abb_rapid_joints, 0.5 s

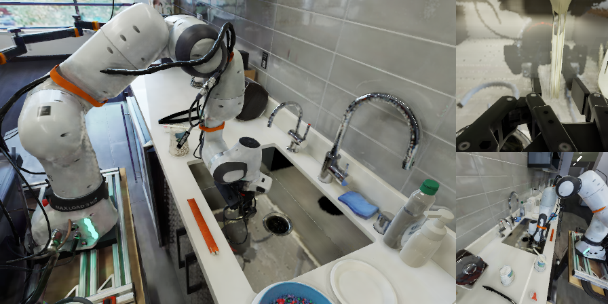R joints 3 52 0 -125 3 180 -3, 498 27 16, 3 0 -100, -6 100 0, 39. Camera 138 -600 809, 33 75 -57, 93 -37 5
MoveAbsJ [3.0,51.9,0.4,-124.7,2.5,179.5,-3.1], vmax, fine, tool0;
g_MoveTo 38.6;

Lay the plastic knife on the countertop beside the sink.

MoveAbsJ [4.4,34.3,-0.6,-134.4,4.3,171.6,-0.3], vmax, fine, tool0;
g_MoveTo 38.1;
